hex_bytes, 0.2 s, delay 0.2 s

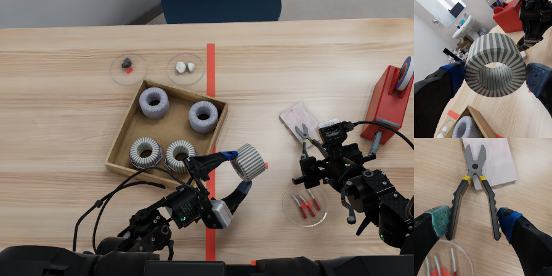R 204 811 304, -20 77 61, 95 0 31, 48. L 41 728 247, 82 1 57, 40 71 -59, 62. Camera 865, -3 92 39, 100 3 0

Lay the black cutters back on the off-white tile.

83D81587F7F586B812831800800800800800800805
